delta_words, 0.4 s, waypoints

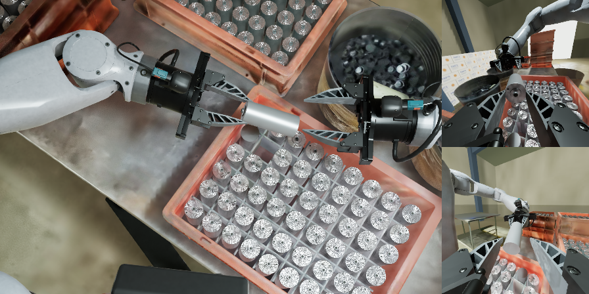R 141 723 273, -99 6 10, 10 0 99, 48. L 38 741 285, 96 17 -24, -26 12 -96, 32. Camera 999, 0 96 29, 100 0 0

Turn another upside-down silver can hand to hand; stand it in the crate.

R right 27 up 5 away 9 tipaway 4 ccw 3 tipright 8 close 1 L right 28 down 12 away 1 tipaway 17 cw 15 tipleft 17 close 12
